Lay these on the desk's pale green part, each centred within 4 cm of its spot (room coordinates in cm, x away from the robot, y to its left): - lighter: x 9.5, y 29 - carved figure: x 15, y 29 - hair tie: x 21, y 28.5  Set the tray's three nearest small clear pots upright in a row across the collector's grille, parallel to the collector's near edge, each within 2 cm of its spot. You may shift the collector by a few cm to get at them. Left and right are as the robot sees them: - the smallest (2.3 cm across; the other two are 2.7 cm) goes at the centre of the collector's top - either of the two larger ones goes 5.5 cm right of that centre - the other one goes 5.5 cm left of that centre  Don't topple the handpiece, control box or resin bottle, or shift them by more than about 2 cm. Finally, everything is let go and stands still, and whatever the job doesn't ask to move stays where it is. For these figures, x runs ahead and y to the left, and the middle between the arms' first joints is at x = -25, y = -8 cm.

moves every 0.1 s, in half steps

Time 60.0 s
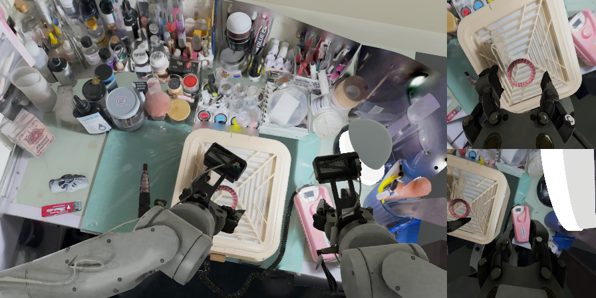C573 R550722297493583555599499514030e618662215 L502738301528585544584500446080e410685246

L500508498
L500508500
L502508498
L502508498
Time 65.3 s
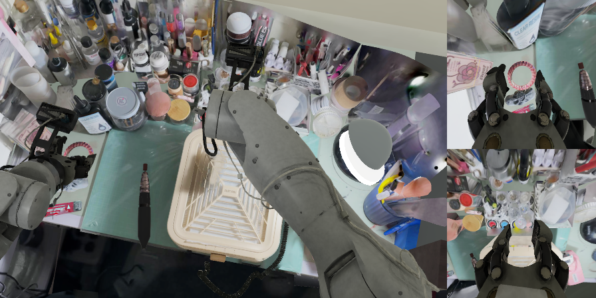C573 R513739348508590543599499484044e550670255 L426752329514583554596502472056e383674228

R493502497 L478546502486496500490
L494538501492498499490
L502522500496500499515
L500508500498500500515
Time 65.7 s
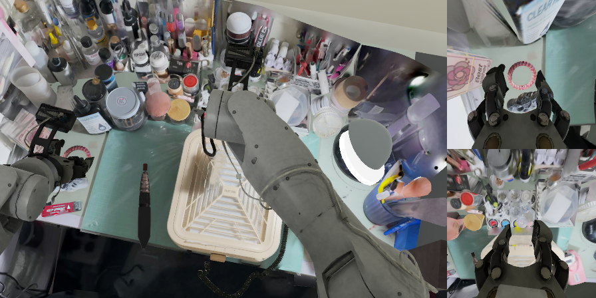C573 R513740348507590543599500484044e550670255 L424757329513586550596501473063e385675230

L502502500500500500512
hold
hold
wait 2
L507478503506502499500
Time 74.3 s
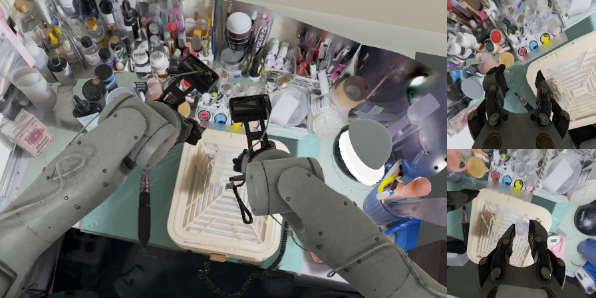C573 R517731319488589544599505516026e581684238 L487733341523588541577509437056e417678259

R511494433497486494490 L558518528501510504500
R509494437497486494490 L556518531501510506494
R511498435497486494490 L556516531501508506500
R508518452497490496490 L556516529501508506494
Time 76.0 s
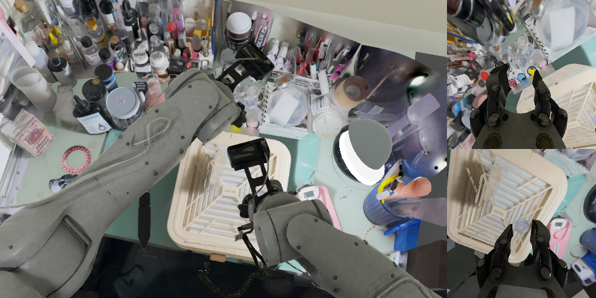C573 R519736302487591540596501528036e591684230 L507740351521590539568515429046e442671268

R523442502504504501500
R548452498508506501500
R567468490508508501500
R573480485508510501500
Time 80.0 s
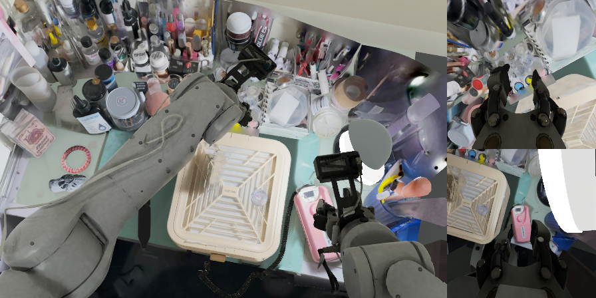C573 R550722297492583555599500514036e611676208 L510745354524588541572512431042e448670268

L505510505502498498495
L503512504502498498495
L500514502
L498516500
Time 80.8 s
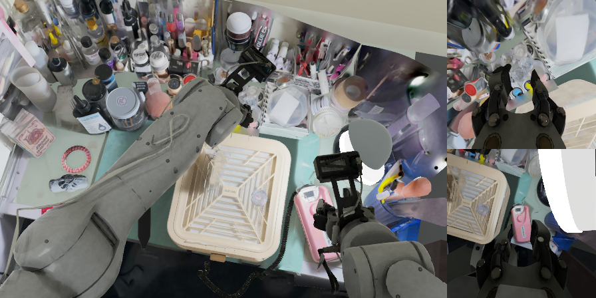C573 R550722297492583555599500514036e611676208 L511750355525587542573512432037e452670268

L498508500
L498510498
L495512497
L500500500500500500500
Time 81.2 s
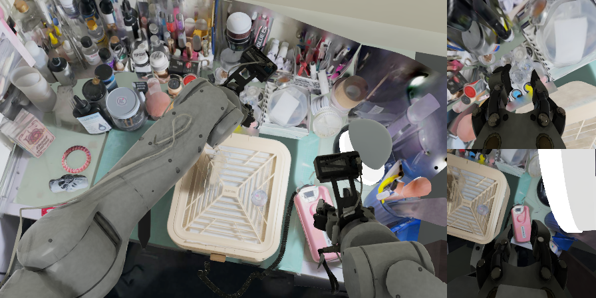C573 R550722297492583555599500514036e611676208 L512750355526587542573512432037e453669268

L500500500
hold
hold
L498500500500500500472
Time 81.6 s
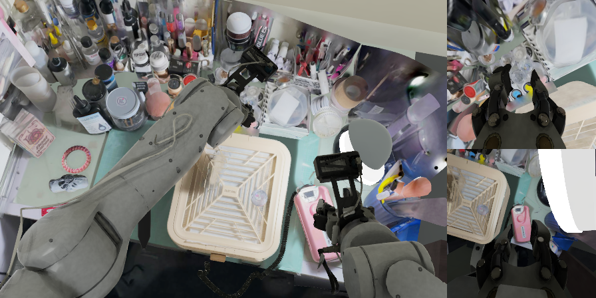C573 R550722297492583555599500514036e611676208 L512750355525587542573512432032e453669268

L498500500500500500472
L498500500500500500483
L498500500500500500486
L495482497500500500486
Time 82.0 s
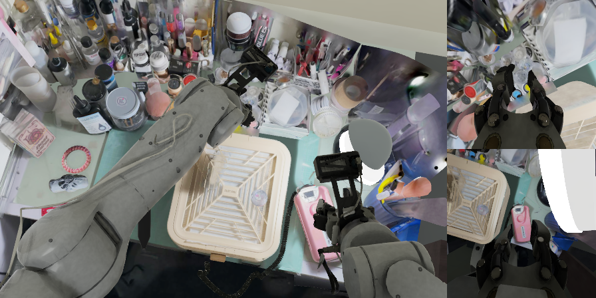C573 R550722297492583555599500514036e611676208 L512749355525587542572512432024e451670268

L493464493500500500486
L486450488
L480444481
L488466488
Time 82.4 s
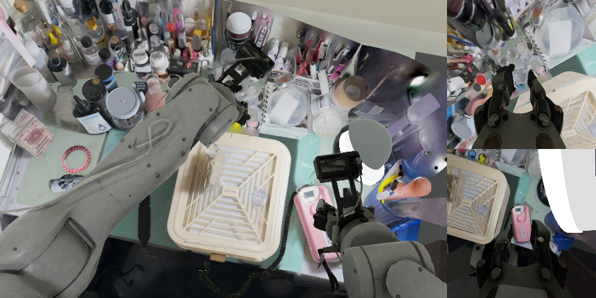C573 R550722297492583555599500514036e611676208 L509740353525587542572512432024e442672267

L497490496
hold
hold
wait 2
L493494485
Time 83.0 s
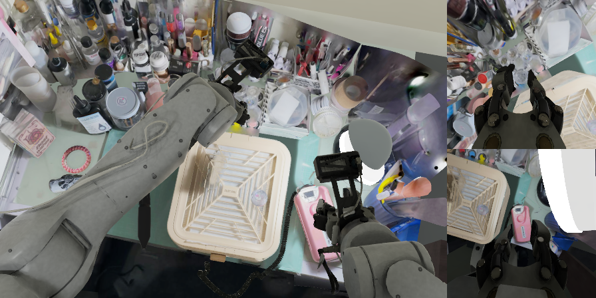C573 R550722297492583555599500514036e611676208 L509739352526587542573512432024e440673267

L487488472498498502490
L482484456498496500490
L481480447500496500490
L478482441500496500490
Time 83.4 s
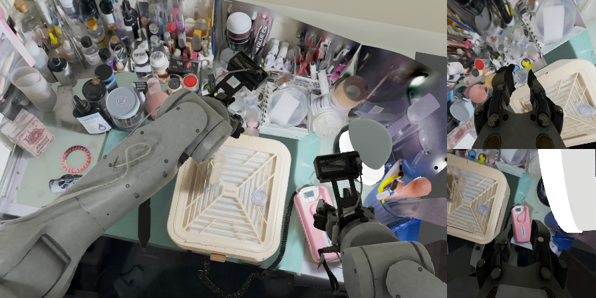C573 R550722297492583555599500514036e611676208 L505736343524588542575511435024e432677263

L478482441500496500490
L478482441498496500490
L477482439498496500490
L478484441500496500490
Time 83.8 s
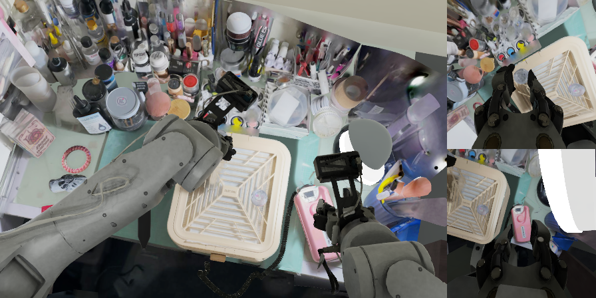C573 R550722297492583555599500514036e611676208 L501732330522588542577511437024e423681258

L477488439500496500490
L477492437500496502490
L479494437
L481496436502498500490
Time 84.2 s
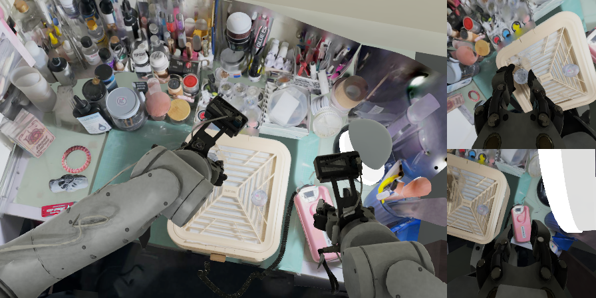C573 R550722297492583555599500514036e611676208 L496730318520588543579511440024e415683253

L479498437502496500490
L483522448e467496485
L488540464500498502490e476496490
L491544483
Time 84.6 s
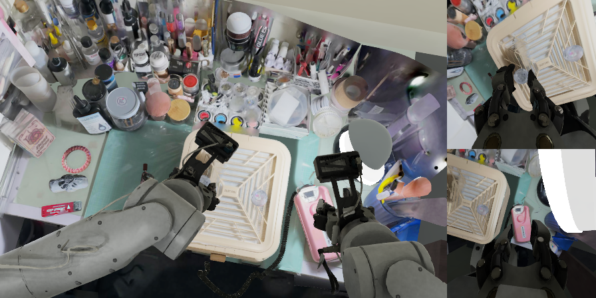C573 R550722297492583555599500514036e611676208 L493735309519588544580512442024e410683249

L499538494
L500522500
L502508500
L502500502500502500514
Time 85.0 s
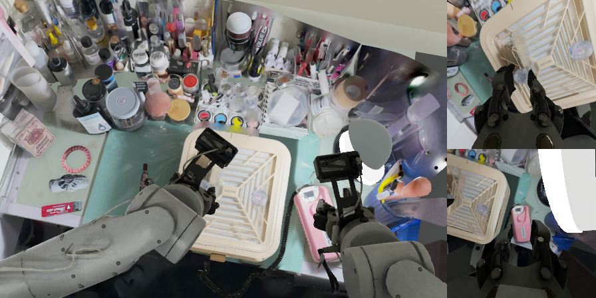C573 R550722297492583555599500514036e611676208 L493738309518588544580512442025e410684248

L502500502500502500511
L502500502500500500508
hold
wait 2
L500476502
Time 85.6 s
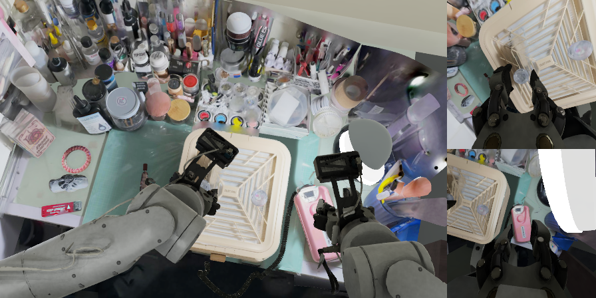C573 R550722297492583555599500514036e611676208 L493738308518588543580512442034e410684249

L500452502
L510450525502498498500
L518466544503496495500
L526486554501496494500e526484534
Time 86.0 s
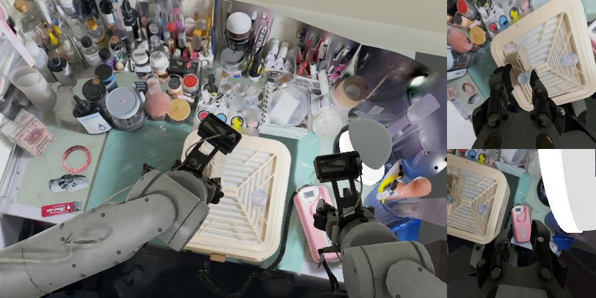C573 R550722297492583555599500514036e611676208 L495731313519588544582510443034e412682253

L529498560501496494500e531486535
L527504564503494495500
L531508560501494496500
L531510560501492496500
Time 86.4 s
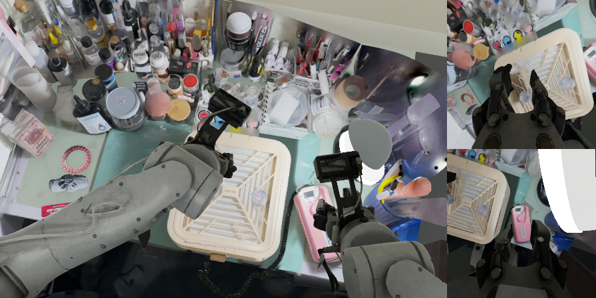C573 R550722297492583555599500514036e611676208 L501732325520587545584508447034e420680258

L531510562503492493500
L530512558505492493500
L528514558505492495500
L530516558503492495495
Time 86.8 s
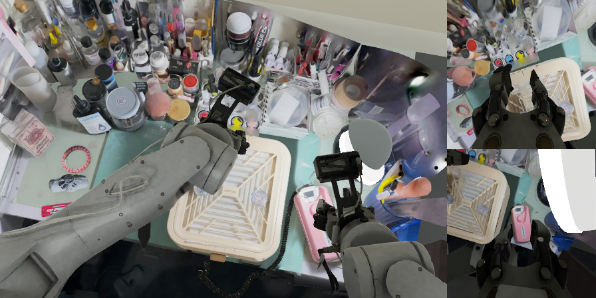C573 R550722297492583555599500514036e611676208 L507735337521585549587506452034e429680260

L528514556503490493495
L518508535503494495500
L513508526502496498500
L515508528502494498500
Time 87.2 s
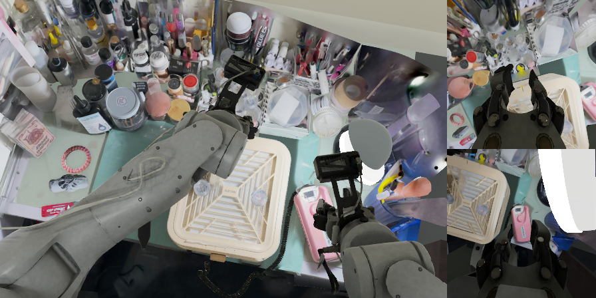C573 R550722297492583555599500514036e611676208 L511737345521583552590505456030e437679262

L515508530503494495500
L514506524
L507506515
L508502513502498498500
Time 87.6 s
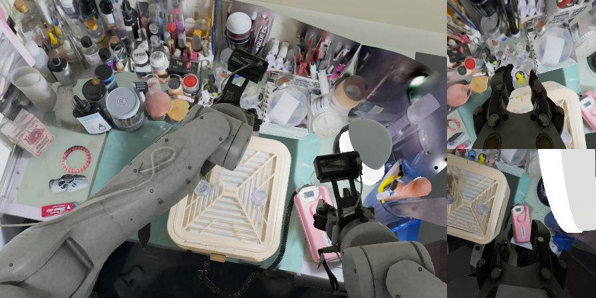C573 R550722297492583555599500514036e611676208 L513739349521582553591504458030e441678263

L508502513
L508502513502496498500
L508502513
L508502513
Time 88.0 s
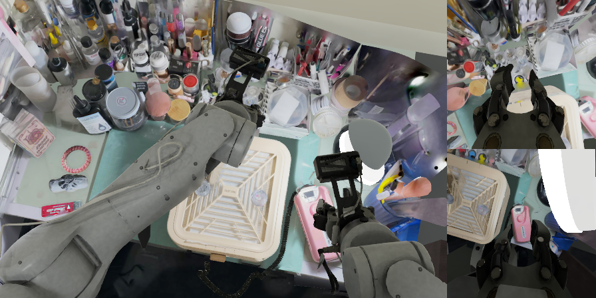C573 R550722297492583555599500514036e611676208 L514740351520581554592503460030e444677263

L506502511
L503498508
hold
hold
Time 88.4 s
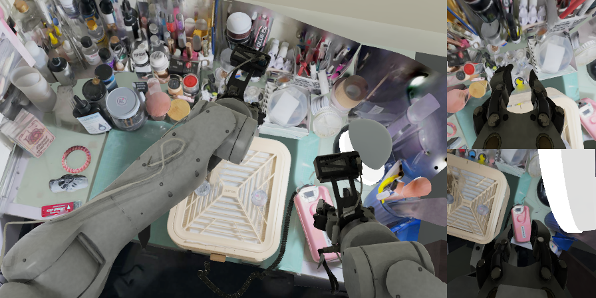C573 R550722297492583555599500514036e611676208 L514740352520581554592503461030e445677263

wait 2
L503504504502498500500
L505508507
L505510505
L503510508
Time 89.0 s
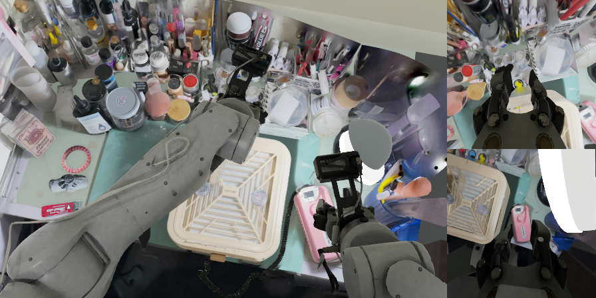C573 R550722297492583555599500514036e611676208 L515741353520581555592503461030e447676263

L503510508502500500500
L503508506
L503510506502500502495
L505510507502500502495
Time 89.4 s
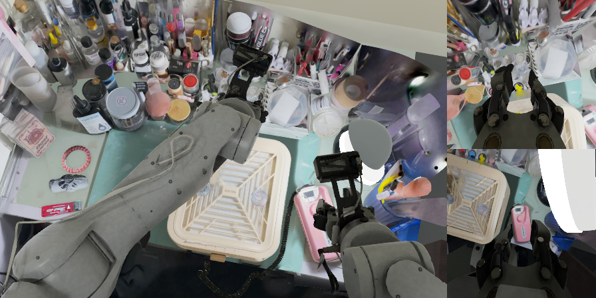C573 R550722297492583555599500514036e611676208 L516743355520580556592504462027e450675264

L505510507
L503510508
L503510508
L503508506502500500500
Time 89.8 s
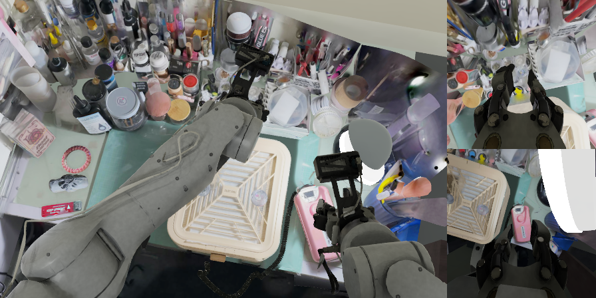C573 R550722297492583555599500514036e611676208 L517745356520580557592505461025e453674264

L503510506
L503514504
L502512502
L502510502
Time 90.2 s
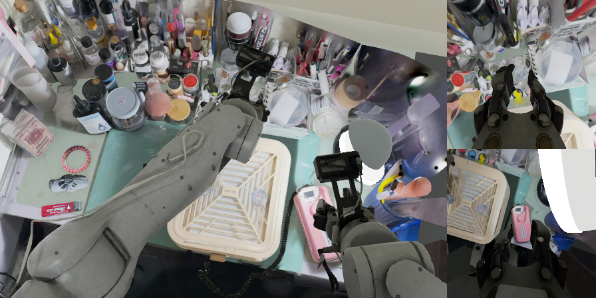C573 R550722297492583555599500514036e611676208 L517748357520579557592505461025e455673264

L500512500
L500512498
L500510500
L500510500
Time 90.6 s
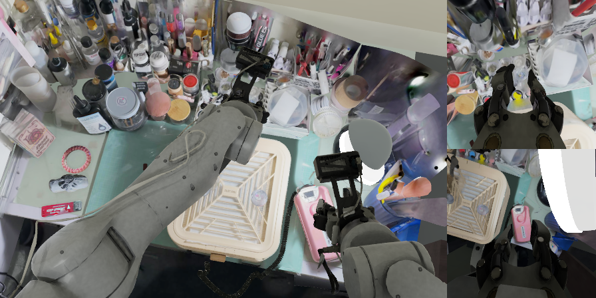C573 R550722297492583555599500514036e611676208 L517750357520579557592505461025e456673264

L500508500
L500508498
L499510496
L499514496
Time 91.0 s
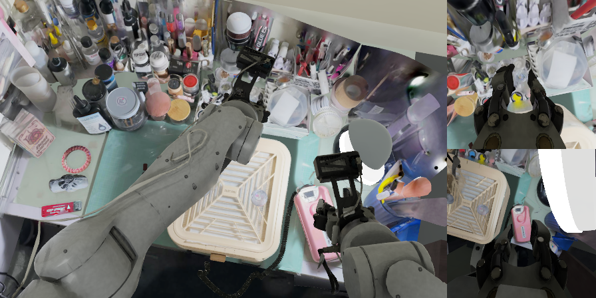C573 R550722297492583555599500514036e611676208 L518750358520579558592505461025e457672264

L500500500500500500500
L500500500
hold
hold
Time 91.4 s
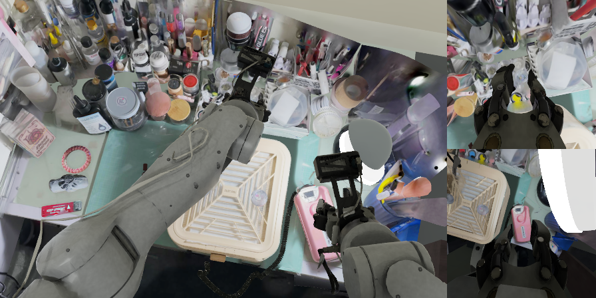C573 R550722297492583555599500514036e611676208 L518750358520579558592505461025e458672264

L500500498500500500482
L500500498500500500482
L498500500500500500487
L496502501500500500487
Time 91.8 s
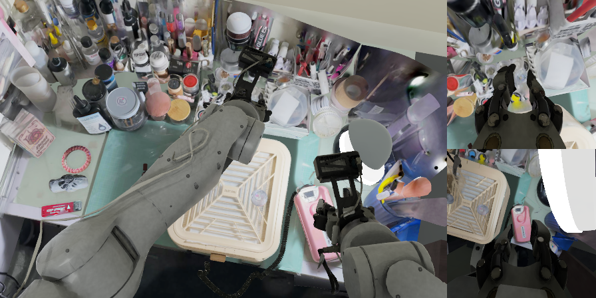C573 R550722297492583555599500514036e611676208 L518749358521578558592505461021e457672264

L493484497500500500487
L492466491
L491450483
L490446475
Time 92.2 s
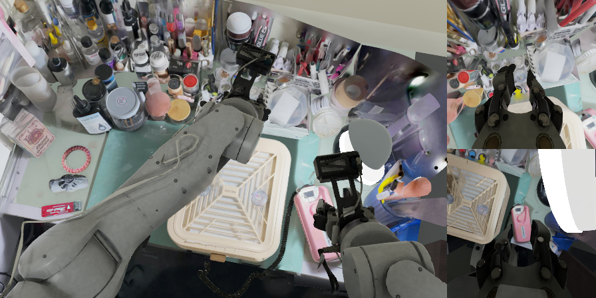C573 R550722297492583555599500514036e611676208 L517742356521579558592504461021e451675263

L493468483
L497490494
L498502498
L496502499
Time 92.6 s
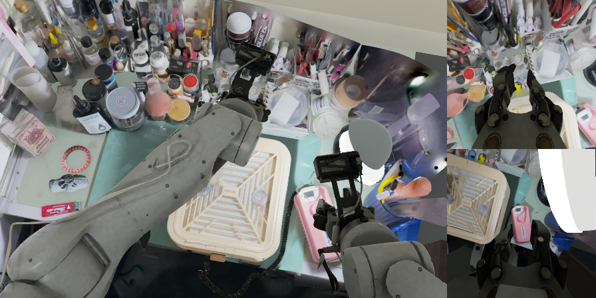C573 R550722297492583555599500514036e611676208 L517739354521578558592504461021e447677263

L496502499
L496502501
L496502501
L496502499
hold
hold
L496502501
L496502501
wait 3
L495496483
L492490467
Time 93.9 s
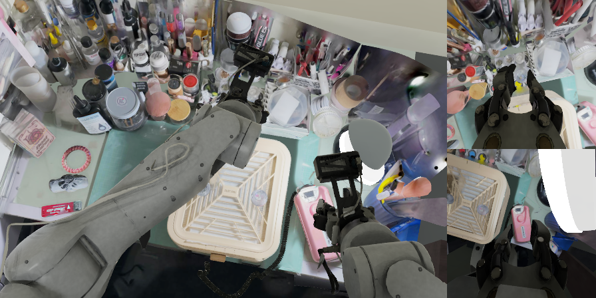C573 R550722297492583555599500514036e611676208 L516738352520579558592505461021e445678262

L491486449498500500490
L489482439
L491480435498500500490
L490480433
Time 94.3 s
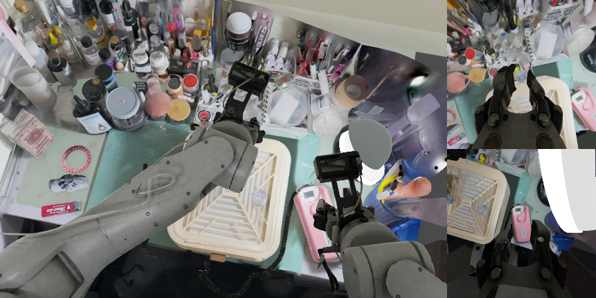C573 R550722297492583555599500514036e611676208 L513735340519580557593505463021e436682259

L490480433
L488484431498502500490
L488488431
L488486433e473524464
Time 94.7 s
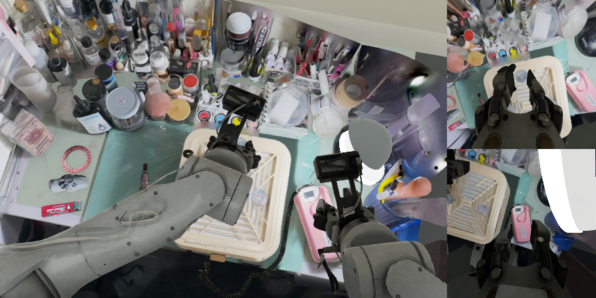C573 R550722297492583555599500514036e611676208 L510731327519580557592505462021e428684255

L488490431e474528458
L487492427
L484494430502500500490
L486496429
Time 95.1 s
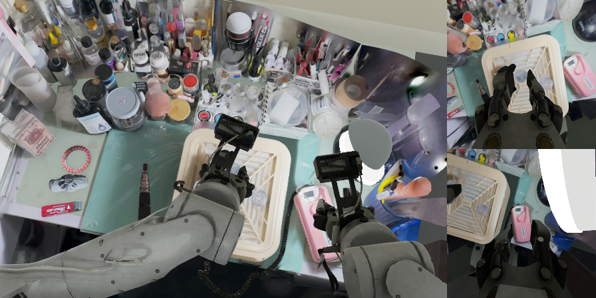C573 R550722297492583555599500514036e611676208 L507729313519580558593505463021e423688248

L490518441e487528447
L492536457e497534436
L497546472
L502538489
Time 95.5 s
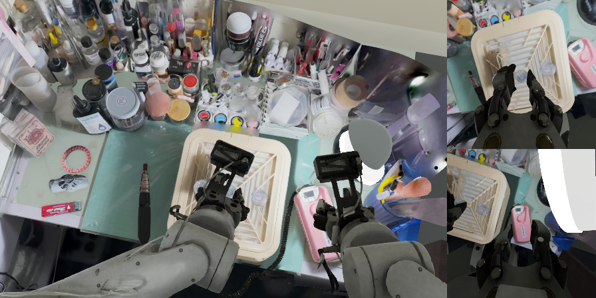C573 R550722297492583555599500514036e611676208 L505736306519580558592506462021e421693240

L502522500
L502508498e505508483
L502500500500502500514e505508485
L502502498500500498510
